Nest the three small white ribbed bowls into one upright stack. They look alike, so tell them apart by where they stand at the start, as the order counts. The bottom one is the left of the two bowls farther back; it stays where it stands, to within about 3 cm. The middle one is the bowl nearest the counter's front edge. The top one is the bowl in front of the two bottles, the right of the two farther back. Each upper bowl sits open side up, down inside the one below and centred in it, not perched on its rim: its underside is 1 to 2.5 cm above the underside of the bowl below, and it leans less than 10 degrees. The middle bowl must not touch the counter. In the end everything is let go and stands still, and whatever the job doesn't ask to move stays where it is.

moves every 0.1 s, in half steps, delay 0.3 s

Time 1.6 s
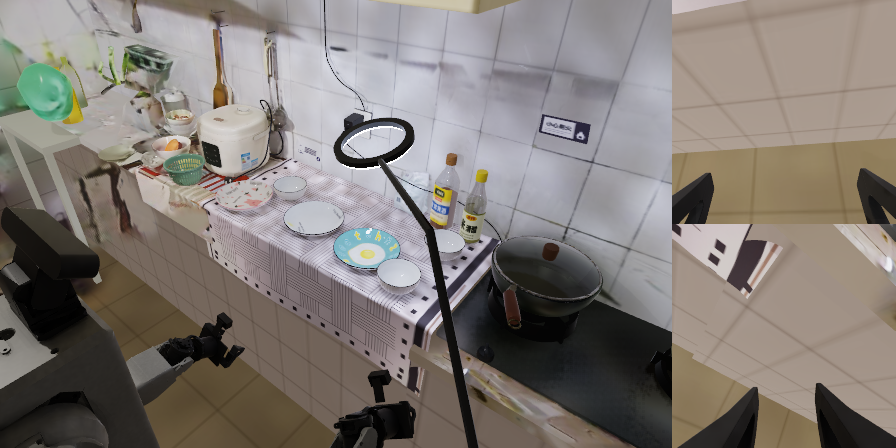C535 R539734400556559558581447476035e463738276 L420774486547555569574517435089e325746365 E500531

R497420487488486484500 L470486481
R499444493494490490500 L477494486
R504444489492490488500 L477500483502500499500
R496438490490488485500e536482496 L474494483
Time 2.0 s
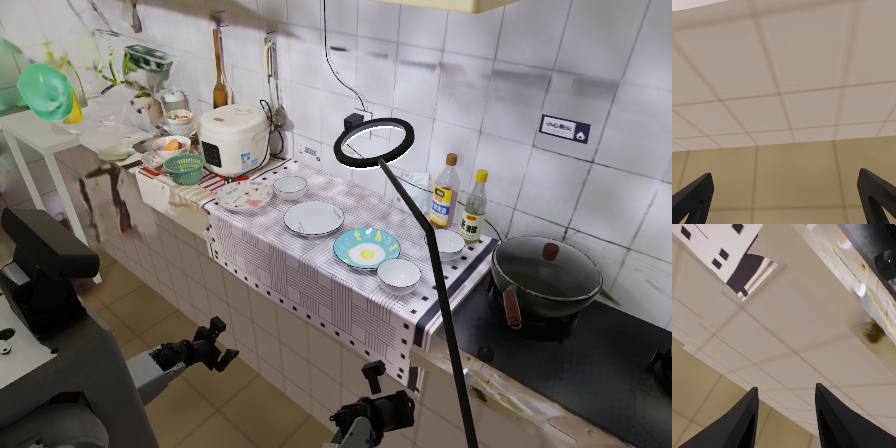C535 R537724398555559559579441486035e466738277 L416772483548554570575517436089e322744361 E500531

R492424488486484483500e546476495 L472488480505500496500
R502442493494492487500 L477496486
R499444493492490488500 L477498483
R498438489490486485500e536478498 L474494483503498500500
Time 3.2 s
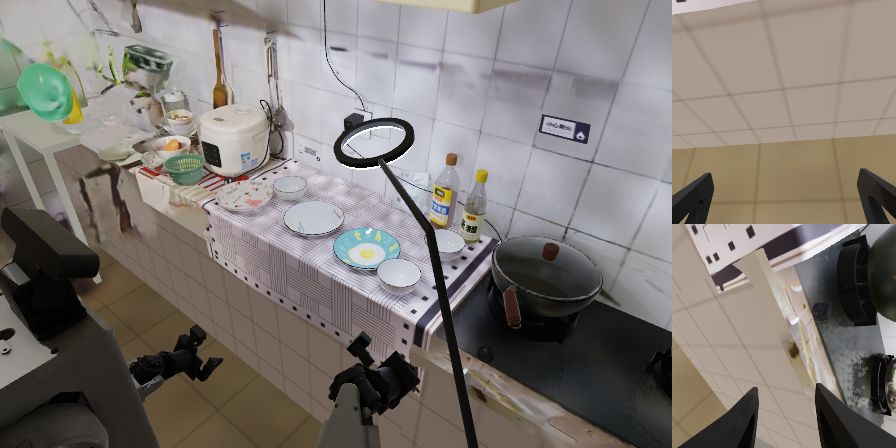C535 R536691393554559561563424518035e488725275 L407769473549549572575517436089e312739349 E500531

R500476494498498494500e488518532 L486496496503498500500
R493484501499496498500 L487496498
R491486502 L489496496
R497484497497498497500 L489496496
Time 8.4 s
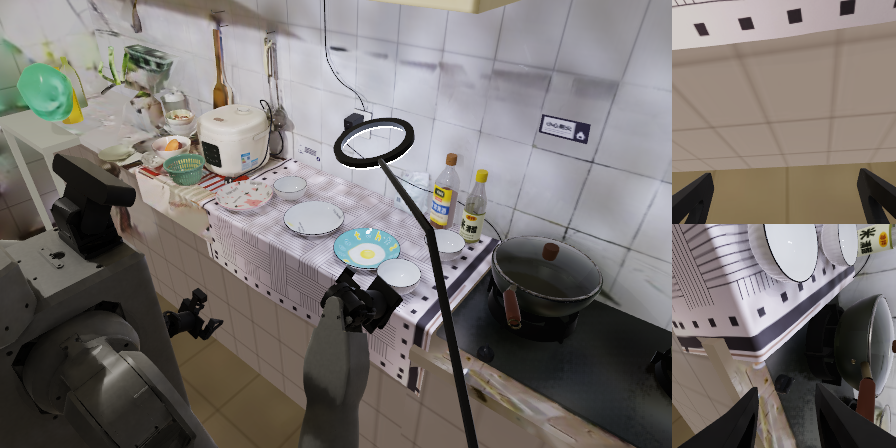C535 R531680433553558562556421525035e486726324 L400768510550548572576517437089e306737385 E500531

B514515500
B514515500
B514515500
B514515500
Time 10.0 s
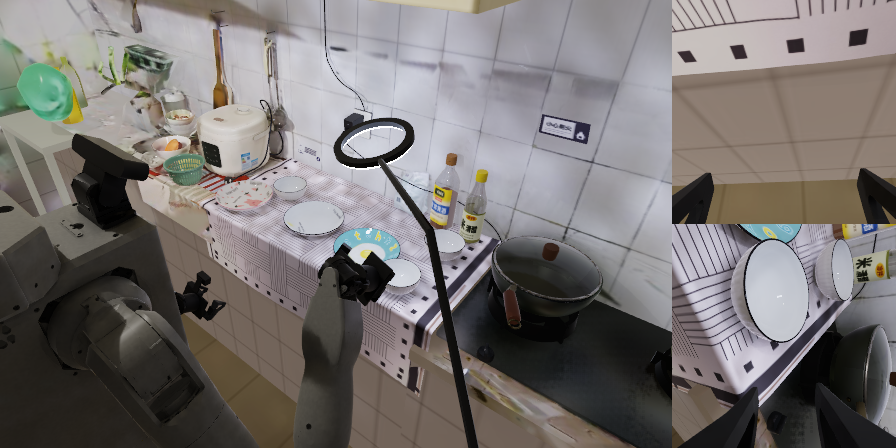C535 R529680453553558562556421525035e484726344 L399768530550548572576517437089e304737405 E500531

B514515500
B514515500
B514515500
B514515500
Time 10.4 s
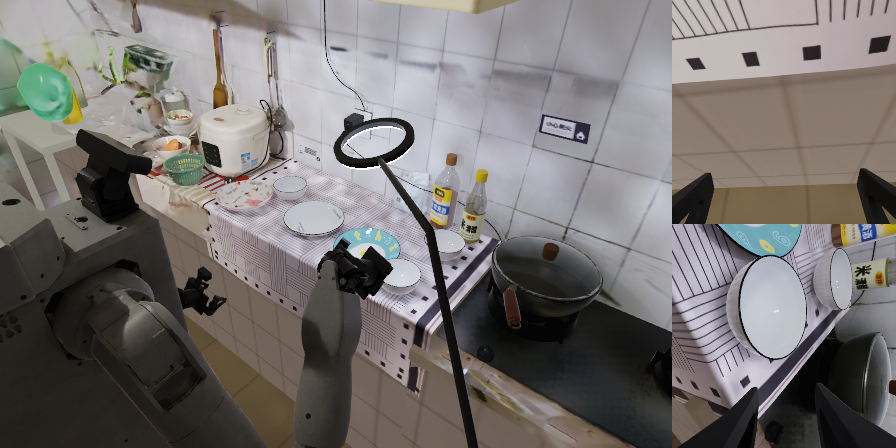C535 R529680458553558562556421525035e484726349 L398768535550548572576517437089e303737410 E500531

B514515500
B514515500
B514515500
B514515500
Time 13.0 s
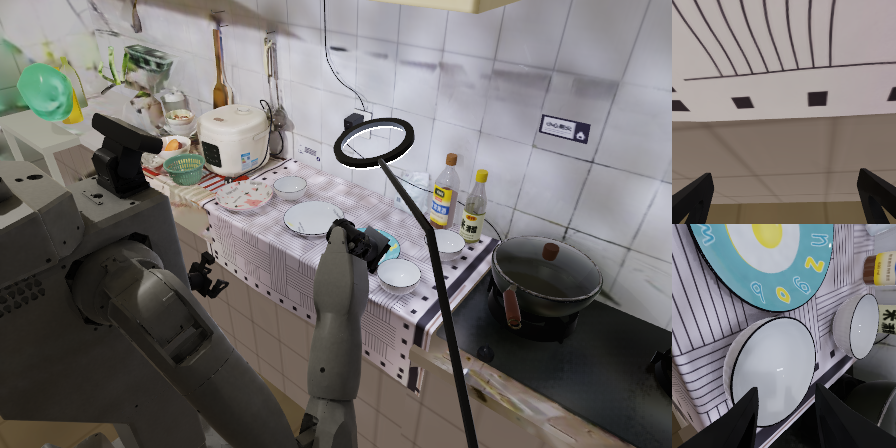C535 R527683475540573556557433547035e492717365 L397768554550548572576517437089e302737429 E500531

R523498475465480512500
R524494479469482511500
R519494486475484508500e548406482
R514496485481490506500e539412477
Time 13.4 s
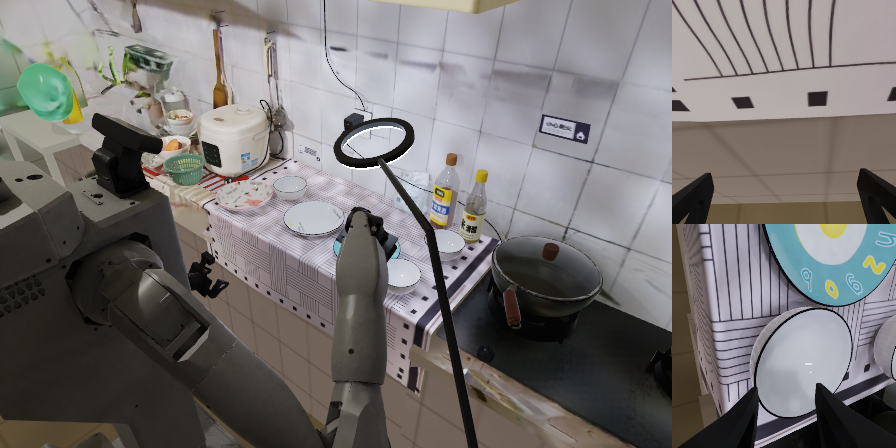C535 R529687471524588540554453570035e505699359 L397768554550548572576517437089e302737429 E500531

R523484480481492503500
R521486485480488504500
R514492488484490506500e526428493
R512490490485492505500e522430492
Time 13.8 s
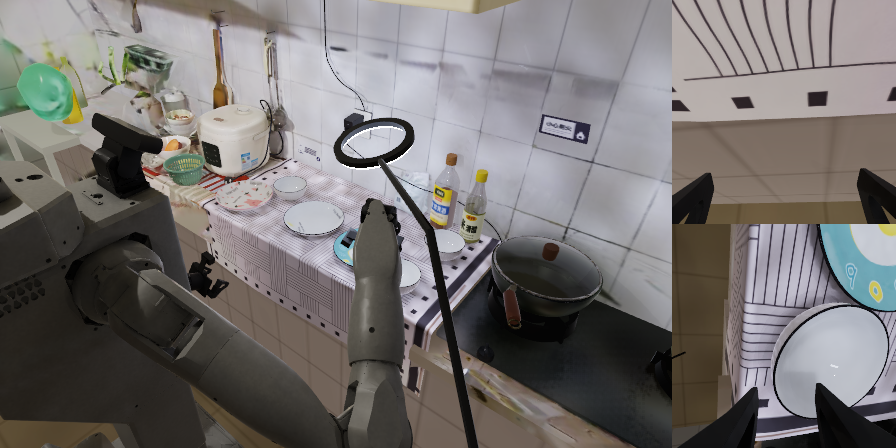C535 R530688468513596526548470582035e513685357 L397768554550548572576517437089e302737429 E500531

R518486487487492503500
R518482493493496501500
R511484498e507474496
R504492499
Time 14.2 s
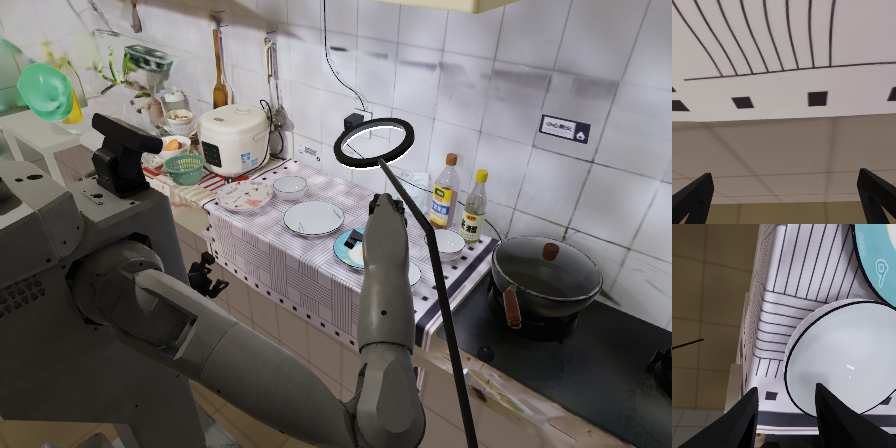C535 R531690466507599516543483589035e517674356 L397768554550548572576517437089e302737429 E500531

hold
hold
hold
R500520500
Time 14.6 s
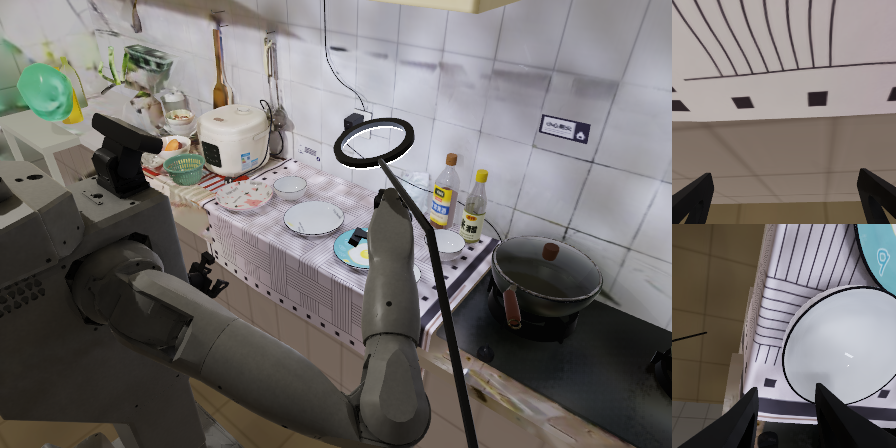C535 R533688465507599513542485590035e518670356 L397768554550548572576517437089e302737429 E500531

R501540502
R500554500
R498558501e498486483
R503544503e501478486
R508524501501502502500
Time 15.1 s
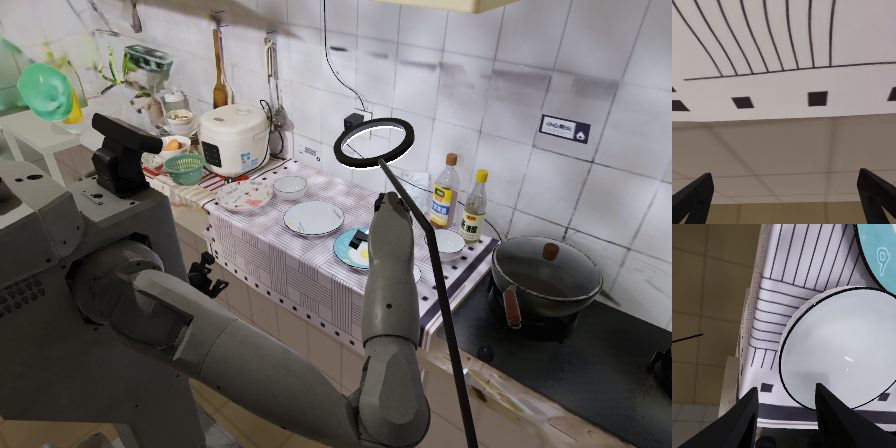C535 R533691466507599515542484589035e518670355 L397768554550548572576517437089e302737429 E500531

R514500504506502498500
R507508499
R499510498498500501490
R499508498498500501490e502492499
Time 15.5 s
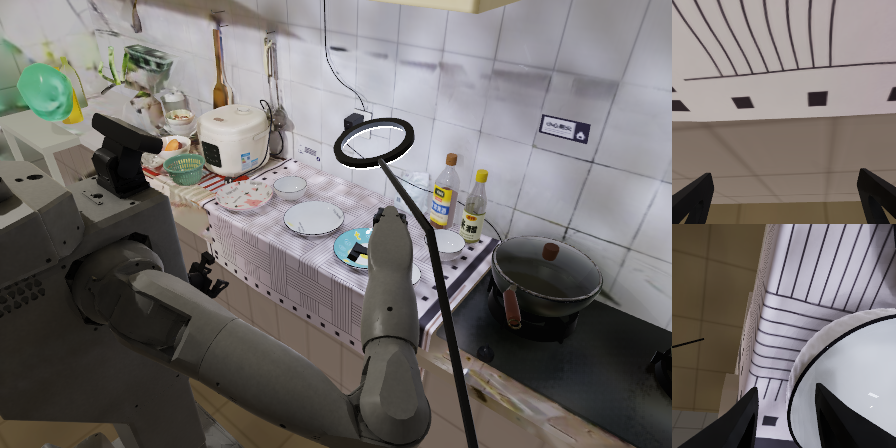C535 R533700467506599515542484589035e518669353 L397768554550548572576517437089e302737429 E500531

R500502500500500500494e502490499
R503496500
R506490500
R503496500
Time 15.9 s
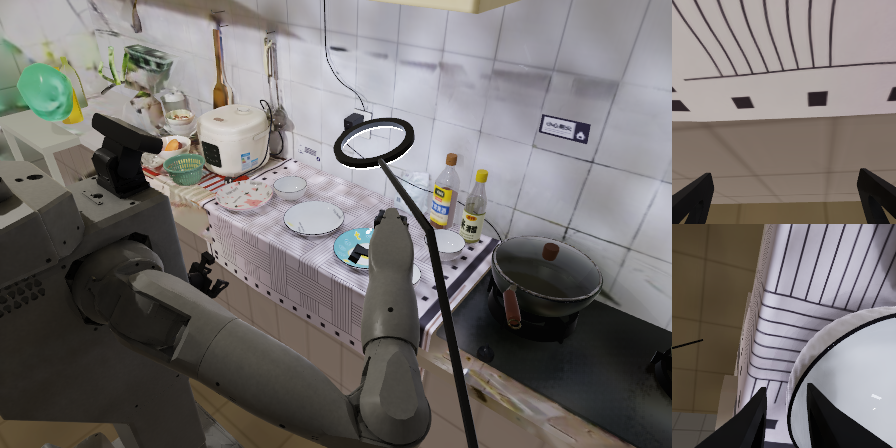C535 R533702466506599514542485590025e517668352 L397768554550548572576517437089e302737429 E500531

R500502500500500500476
R500502500500500500476
R500500500500500500488
hold
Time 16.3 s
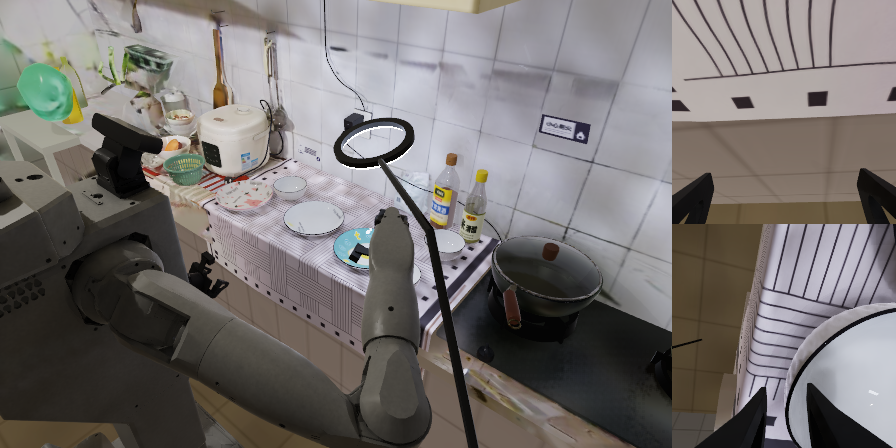C535 R533701467506599515542484589019e518667352 L397768554550548572576517437089e302737429 E500531

hold
hold
R497480497
R496460495500498500498
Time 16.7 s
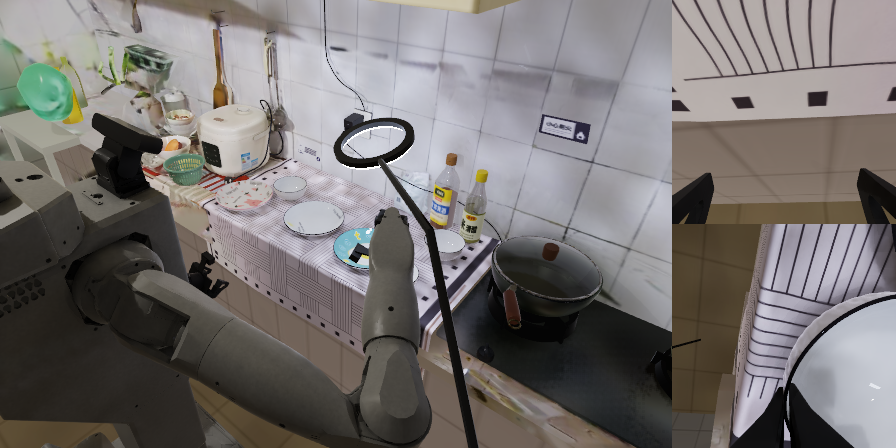C535 R534701467507599515542483589003e518667352 L397768554550548572576517437089e302737429 E500531

R493428495500496500498
R493400501503494497498
R475400532505494496498e520468538
R459414562505492496498e526474567
R449444581503492497498e528484584
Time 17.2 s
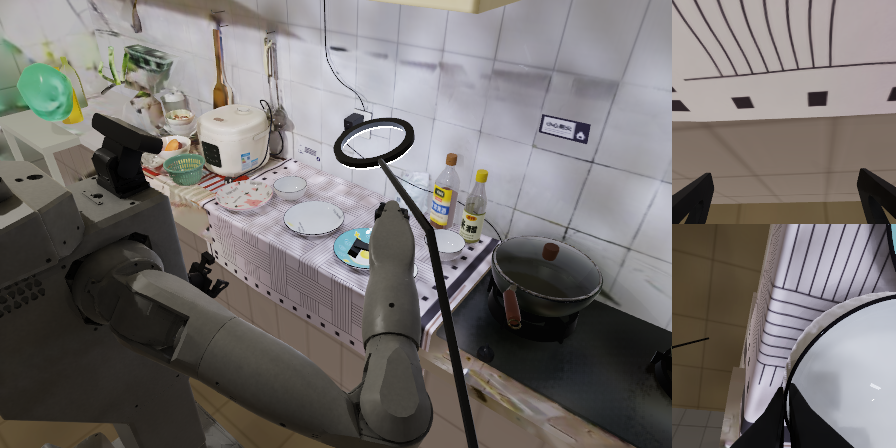C535 R532694465504599513541487590003e518665353 L397768554550548572576517437089e302737429 E500531

R442456595504492499498e527490596
R446466600506492498498e523490597
R468474567505494496498
R475482556505496496498
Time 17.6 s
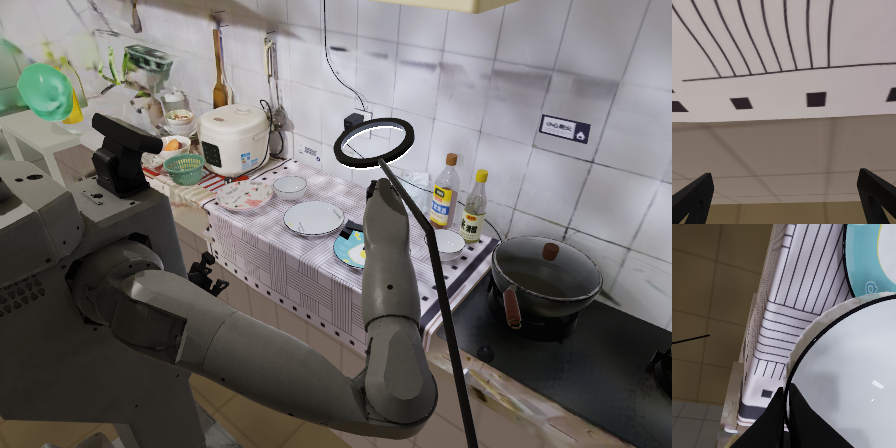C535 R526684471504599512538487592003e521662360 L397768554550548572576517437089e302737430 E500531

R475488556503498497498
R465494570e511476565
R469494553e510464542
R473486555504496499498e508460543
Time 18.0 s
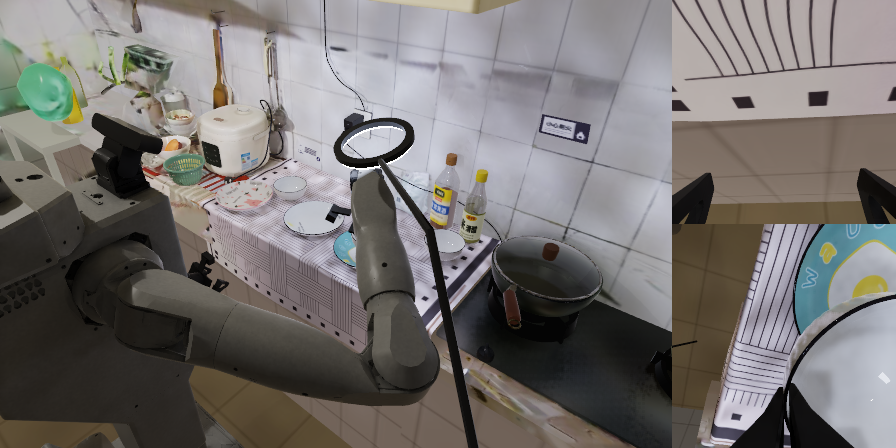C535 R519681484505599514535486593003e524661373 L396768554550548572576517437089e302737429 E500531

R476474563506496498498
R467476578507496496498
R469490553504496499498
R468498552502494499498e502466546
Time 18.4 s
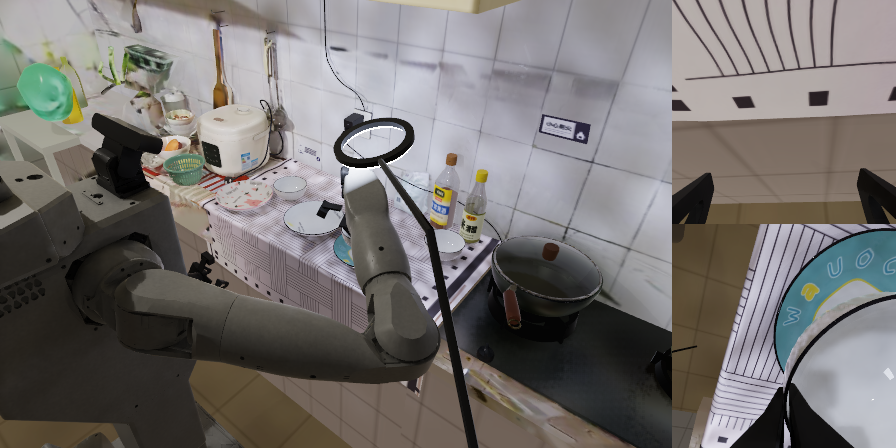C535 R513683493504599512533487594003e526658382 L396768554550548572576517437089e302737429 E500531

R470496557e503456550
R466484577503496497498e499452569
R470472563507494496498
R469476556506494498498
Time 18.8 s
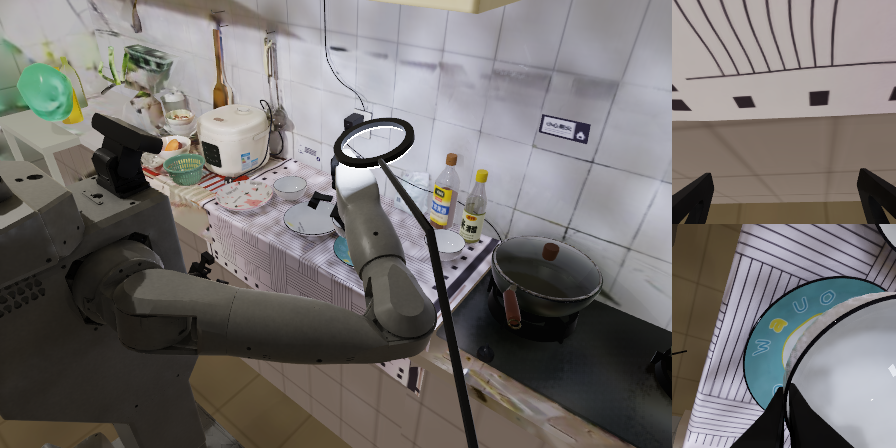C535 R507684503503599512530487594003e526655392 L396768554550548572576517437089e302737429 E500531

R469492556
R462498570500496500498e491464566
R468496552e494454545
R469482553504496499498
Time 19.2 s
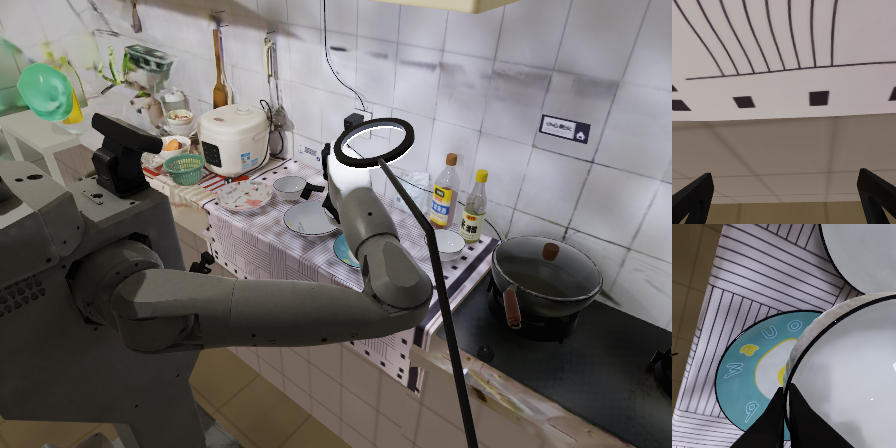C535 R502682513504599514528485595003e526649402 L396768554550548572576517437089e302737429 E500531

R472474566507498496498
R466484577506496498498
R467496550502494499498e486468549
R465496549e485462547
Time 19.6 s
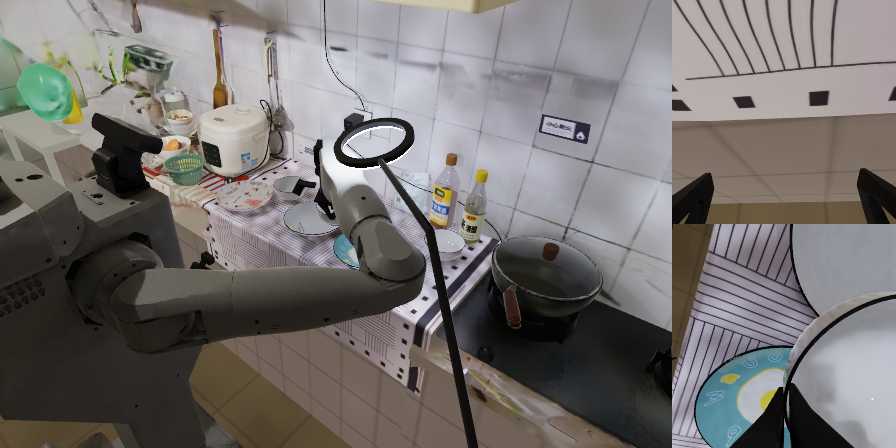C535 R496683523503599513526487596003e524645412 L396768554550548572576517437089e302737429 E500531

R470486557503496497498
R467478578509496498498
R468488554504494499498
R464496550e478480548
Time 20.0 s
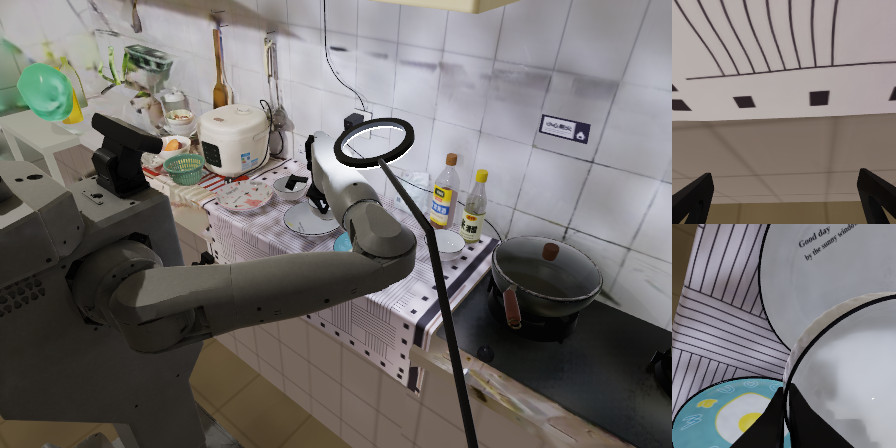C535 R490684532502599512524487596003e521641422 L396768554550548572576517437089e302737429 E500531

R465498557500496500498e473478555
R465490573503496497498
R466484553504494499498
R465490551504494499498
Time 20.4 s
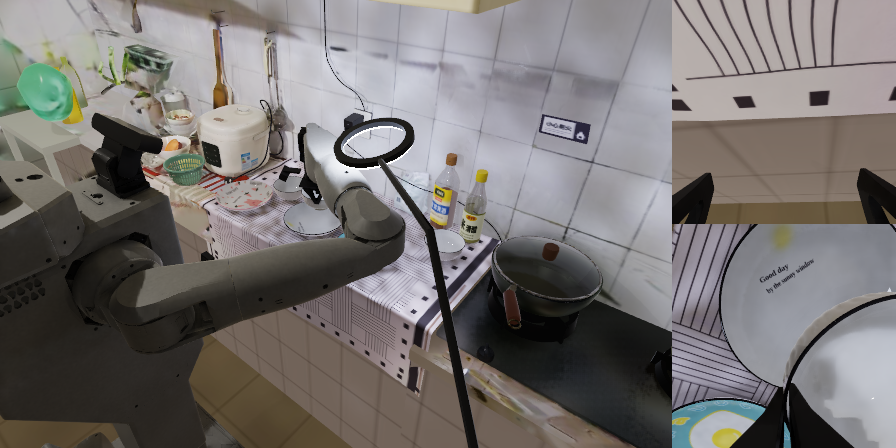C535 R484683543502599513522487597003e517639432 L396768554550548572576517437089e302737429 E500531

R466494558503494500498
R463494574
R465496551
R461496550502494499498
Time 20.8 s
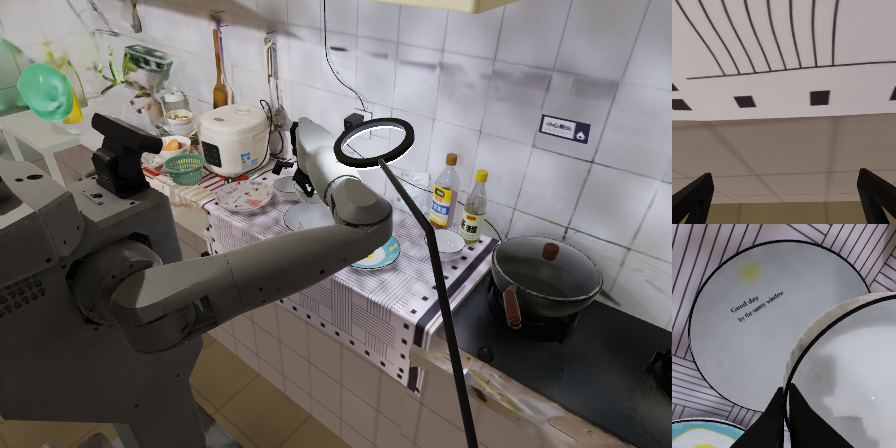C535 R479683553502599514520486597003e512637442 L396768554550548572576517437089e302737429 E500531

R465496557502494499498
R465496567
R464496550504494499498
R466496540503494500498
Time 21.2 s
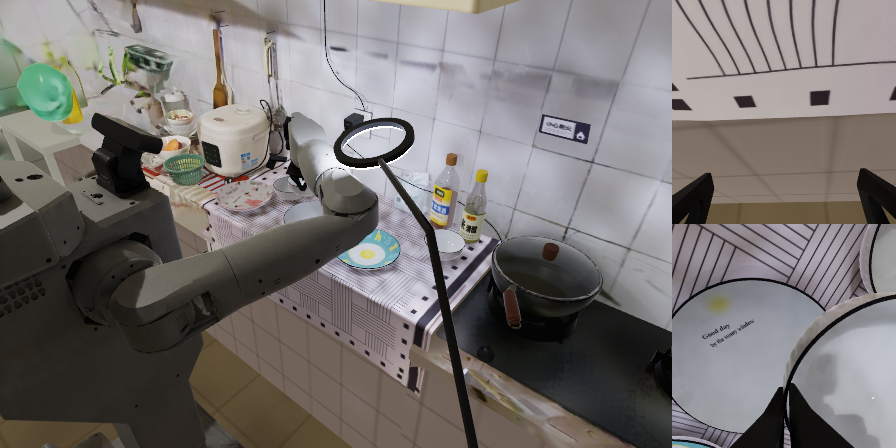C535 R473683563502599514517486597003e506637452 L396768554550548572576517437089e302737429 E500531

R476496536
R483494536
R481494530502496499498
R481496527
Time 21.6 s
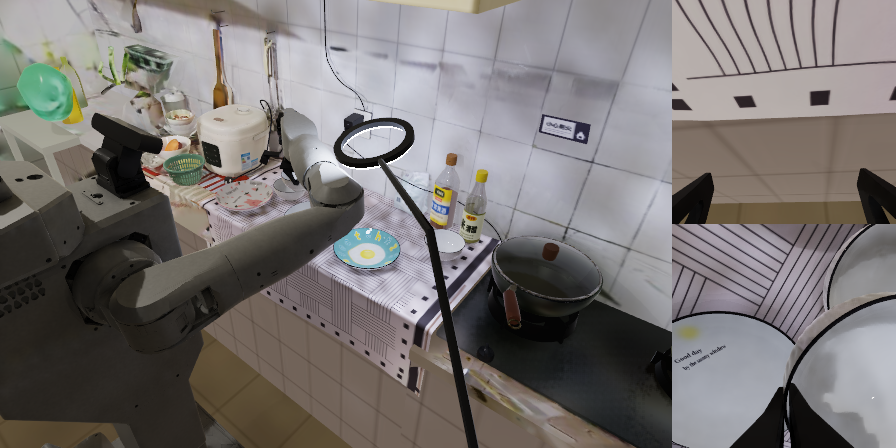C535 R467683572502599515515485598003e499637460 L396768554550548573576517437089e302737429 E500531

R483496523
R487496519
R490496516
R490496516
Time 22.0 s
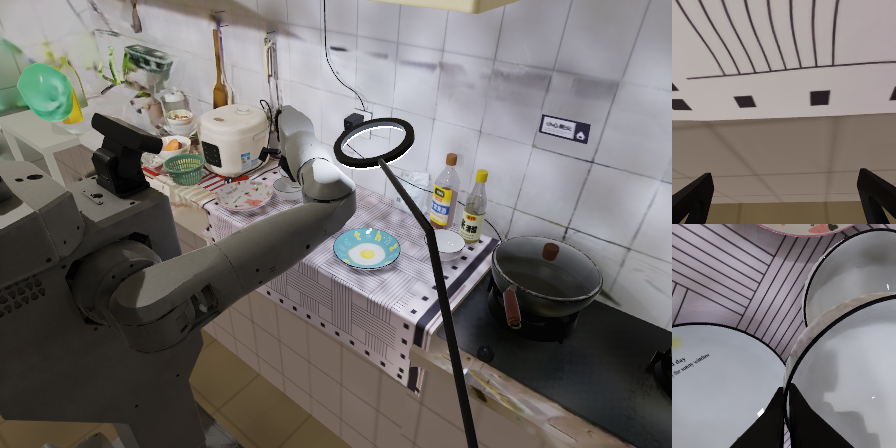C535 R465683576502599515514485598003e495638464 L396768554550548573576517437089e302737429 E500531

R490496516
R492496512
R495496507
R497496505
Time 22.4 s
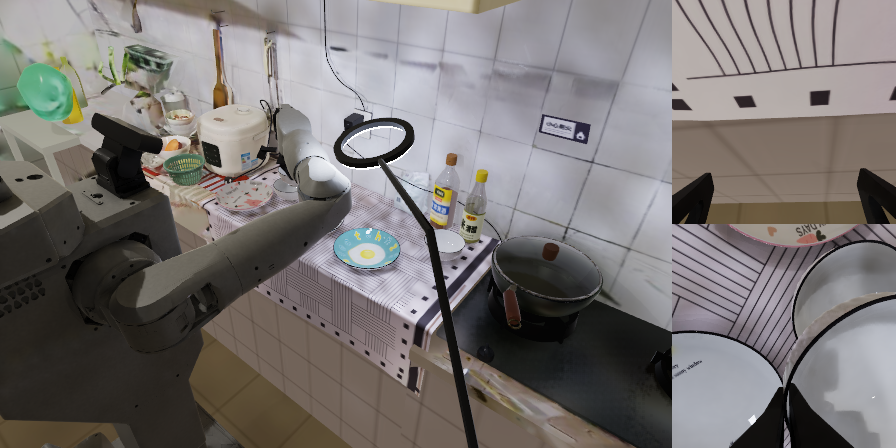C535 R463683579502599515514485598003e493638466 L396768554550548573576517437089e302737429 E500531

R498498504
R498496504
R497498503
R497498503
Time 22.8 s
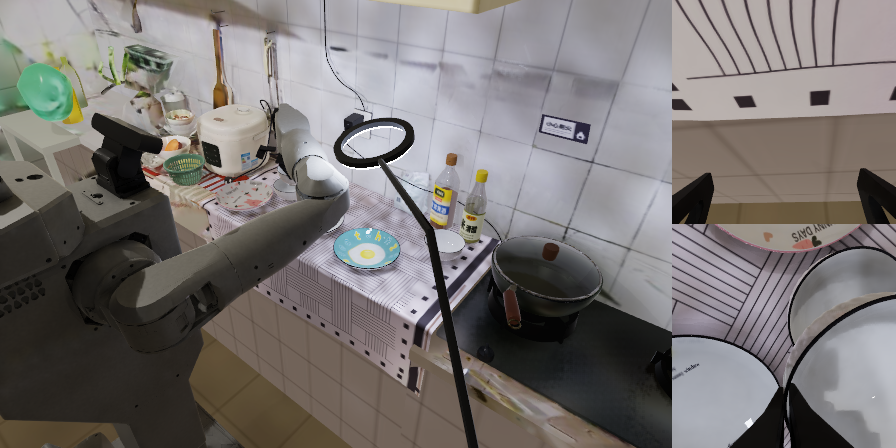C535 R463683580502599515514485598003e492638467 L396768554550548573576517437089e302737429 E500531

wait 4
R491506508501498502498
R480512517
R473536518
R470556518
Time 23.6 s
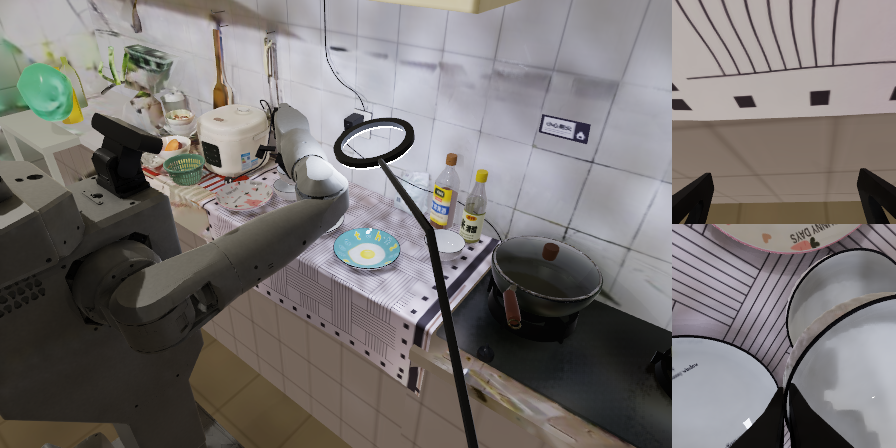C535 R462683580502599515514485598003e491638468 L396768554550548573576517437089e302737429 E500531

R481558508
R493552501
R500540497
R504524499
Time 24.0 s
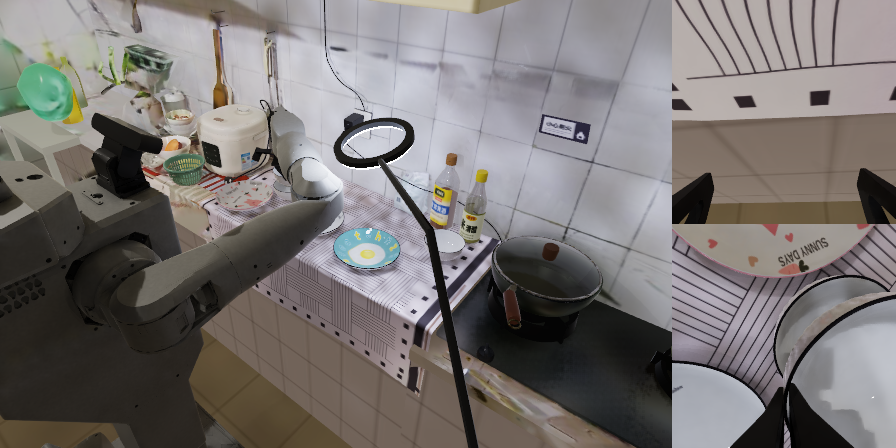C535 R458688584501599517512483598003e488641470 L396768554550548573576517437089e302737429 E500531

R504516499501502502498
R503518497
R505516496
R502512496
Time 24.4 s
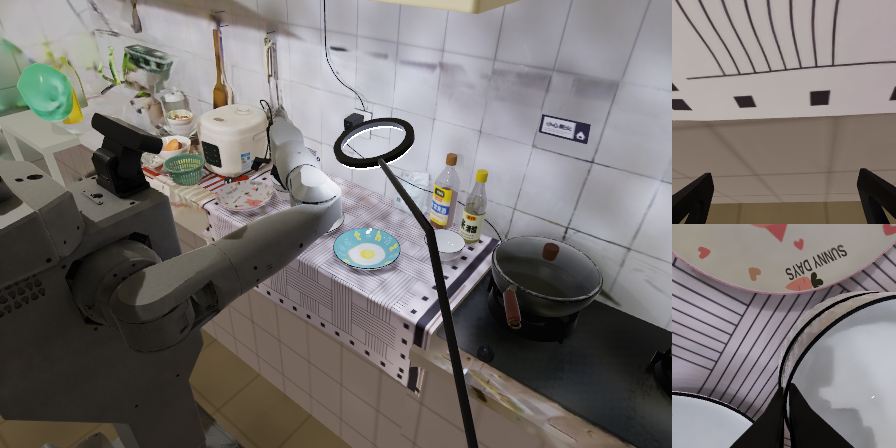C535 R457695584501599516512484598003e487645471 L396768554550548573576517437089e302737429 E500531

R500508497
R500506497e502512499
R502506499500500500516e502512499
R500506497500500500516
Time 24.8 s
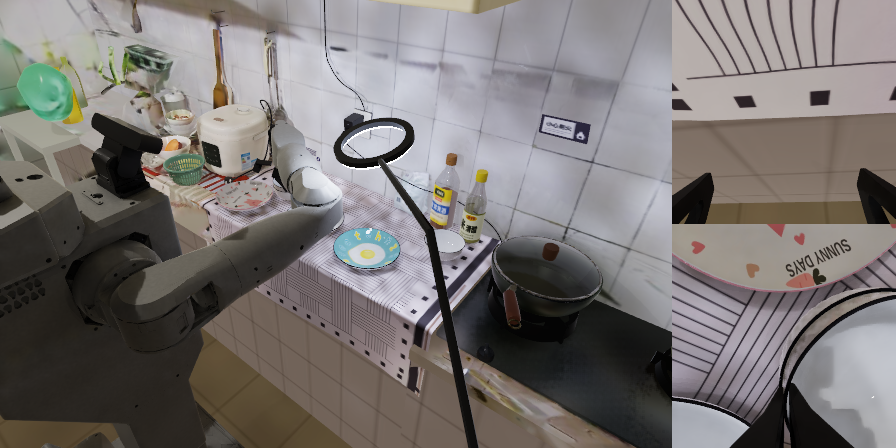C535 R458697584501599517513483598003e488646470 L396768554550548573576517437089e302737429 E500531

R500506497498500501513
hold
hold
hold
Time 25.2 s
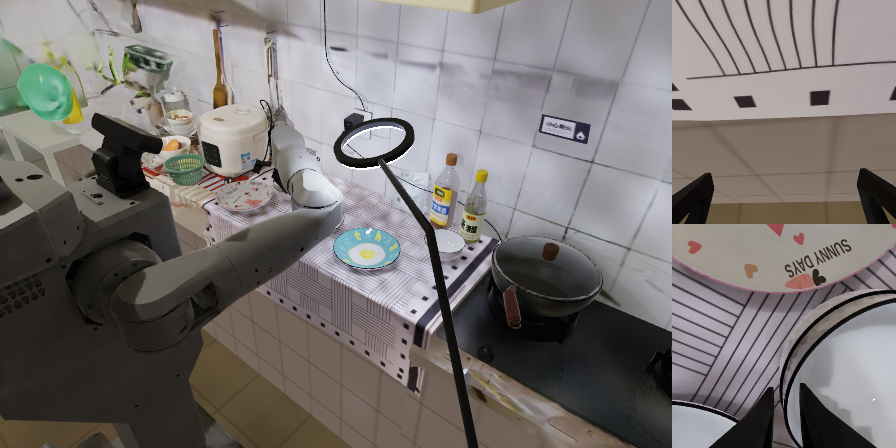C535 R458698584501598517512483598016e488647470 L396768554550548573576517437089e302737429 E500531

hold
R500474494500500500519
R501446489500500500519
R516434481502500499512
R527430477
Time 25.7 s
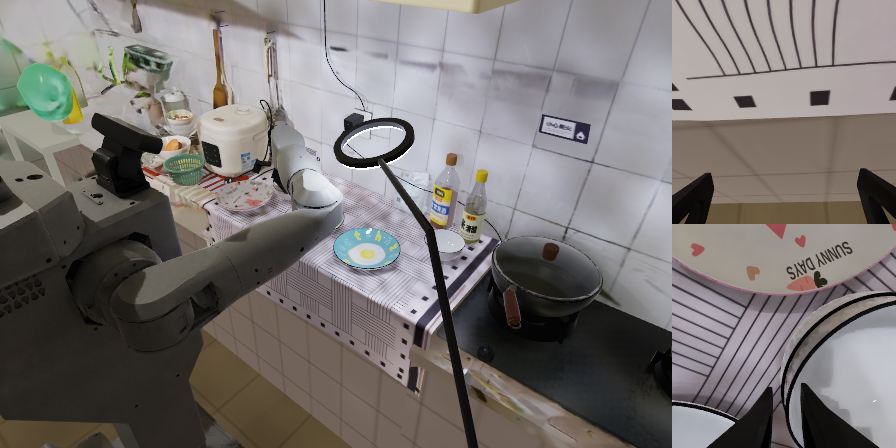C535 R457697584500599517512483598021e488647470 L396768554550548573576517437089e302737429 E500531

R524462479
R515488490
R502504499
R492508499
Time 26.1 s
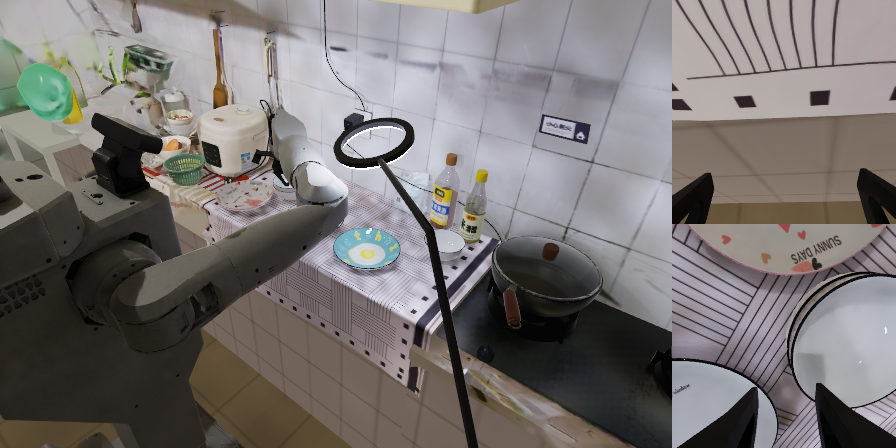C535 R460686581501598518512482598035e491642468 L396768554550548573576517437089e302737429 E500531

R492504499
R497502500
hold
hold
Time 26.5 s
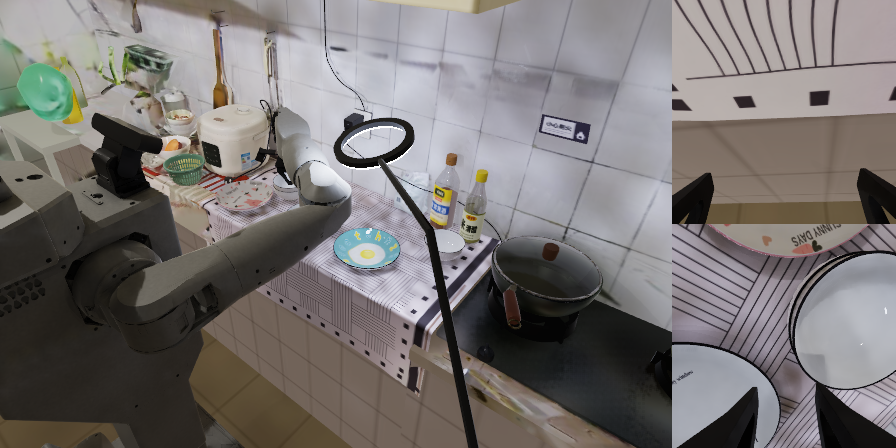C535 R462685580501598518513482598035e493641466 L396768554550548572576517437089e302737429 E500531

R516502488500502500500
R534502476
R557502462500504500500
R576502456500506500500
R573500459500506500500
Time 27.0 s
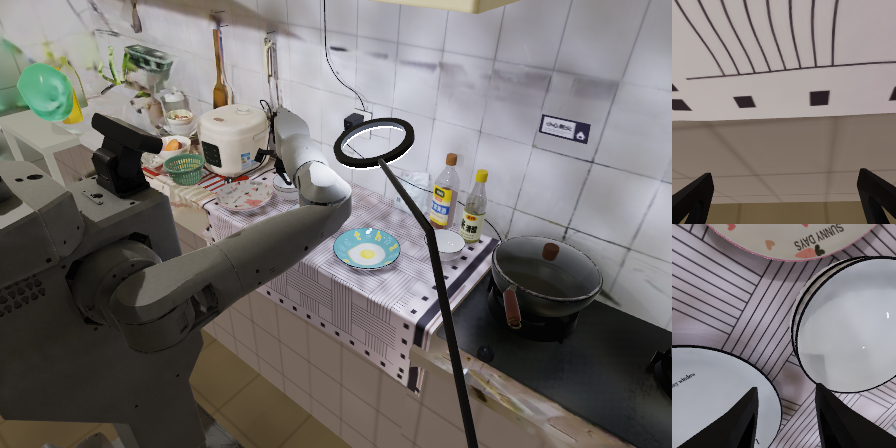C535 R461685579501598518512482598035e494641465 L396768554550548572576517437089e302737429 E500531

R567500458500506500500
R563500457
R566502454500504500500
R549502468
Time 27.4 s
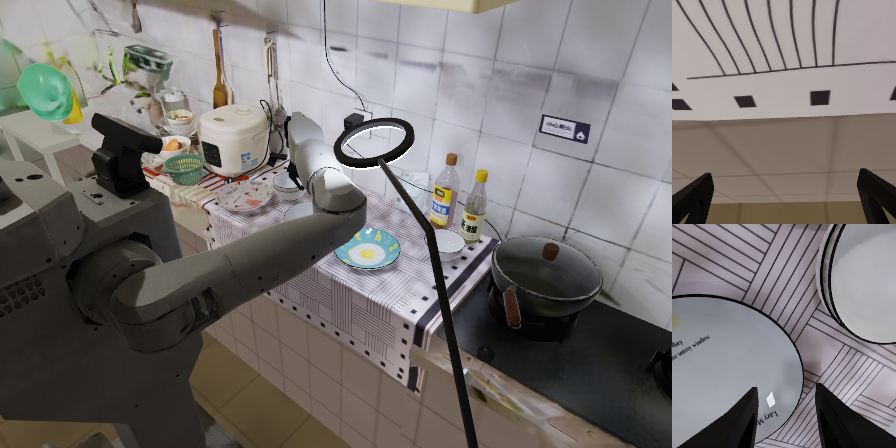C535 R473686571501598518515482597035e502641457 L396768554550548573576517437089e302737429 E500531

R554502467
R557500462499502498500e529490457
R563500454e532492449
R554498467500504500500
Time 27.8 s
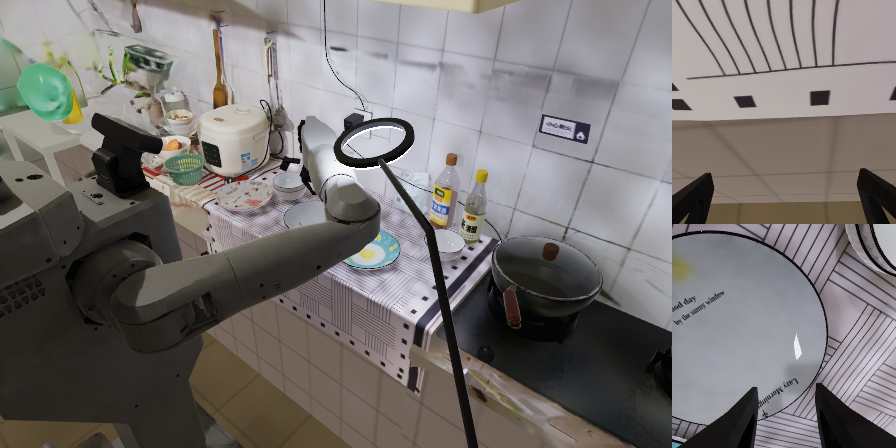C535 R484686564502598517518483597035e508641449 L396768554550548572576517437089e302737429 E500531

R555492469
R558496463502504499500
R564498455
R552498468500504500500
